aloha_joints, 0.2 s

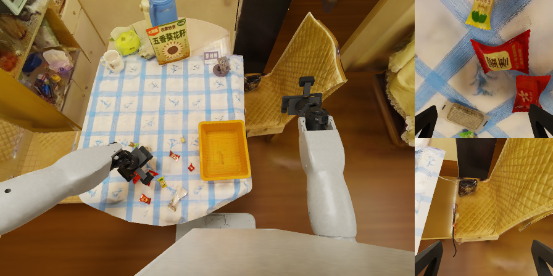R joints 5 -8 -1 98 1 -41 0, 601 -292 239, 79 -10 -61, -1 -99 15, 89. L joints 18 64 -67 -96 -40 -4 44, 361 334 82, 7 -11 -99, -72 68 -13, 89. Torso joints -111. Base. Head 0 69. Camera 159 58 932, 36 0 -93, 1 -100 0
[0.316, 1.111, -1.175, -1.682, -0.696, -0.064, 0.774, 0.99, 0.092, -0.131, -0.017, 1.719, 0.018, -0.721, -0.002, 0.99, -0.111, 0.000, 0.000, 0.000, 0.000, 1.197]

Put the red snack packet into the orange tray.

[0.328, 1.144, -1.212, -1.682, -0.716, -0.091, 0.800, 0.99, 0.092, -0.131, -0.017, 1.719, 0.018, -0.721, -0.002, 0.99, -0.111, 0.000, 0.000, 0.000, 0.000, 1.197]
